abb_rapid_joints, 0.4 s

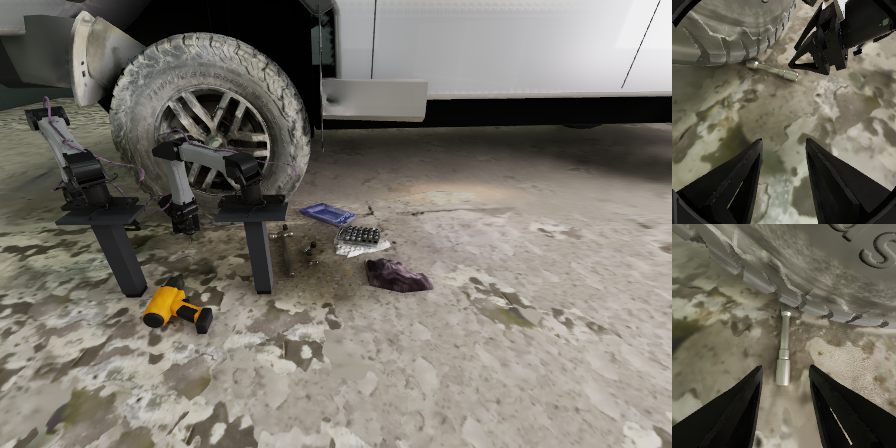R joints 60 176 86 40 31 33, 322 145 74, 73 21 -65, 27 -96 -2, 46. L joints 47 156 56 -4 43 110, 246 321 131, 38 -60 -71, -85 -53 0, 45. Camera -878 -454 789, 86 -4 -51, -4 -100 0
T_ROB_R: MoveAbsJ [59.8,175.5,86.3,39.9,31.3,32.5], vmax, fine, tool0;
T_ROB_R: g_MoveTo 46.3;
T_ROB_L: MoveAbsJ [46.8,155.5,56.4,-4.4,43.4,109.8], vmax, fine, tool0;
T_ROB_L: g_MoveTo 44.8;

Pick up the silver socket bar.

T_ROB_R: MoveAbsJ [60.4,176.7,86.6,39.0,32.6,32.9], vmax, fine, tool0;
T_ROB_R: g_MoveTo 45.8;
T_ROB_L: MoveAbsJ [46.6,155.4,57.1,-5.9,45.6,109.2], vmax, fine, tool0;
T_ROB_L: g_MoveTo 44.7;
